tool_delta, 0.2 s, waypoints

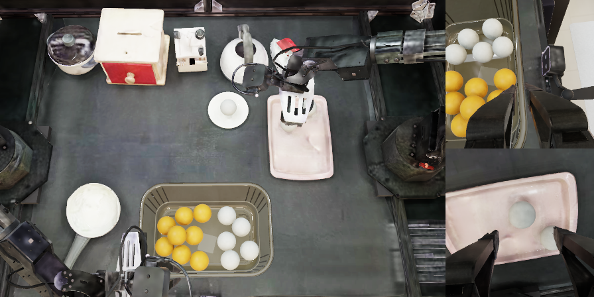R 161 775 387, -2 100 2, 13 -1 99, 56. L -77 741 34, 70 71 8, 2 9 -100, 7. Camera 867, 1 93 35, 100 -1 0

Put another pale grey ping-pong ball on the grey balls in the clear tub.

R493504521502497499501 L500500500500500500493
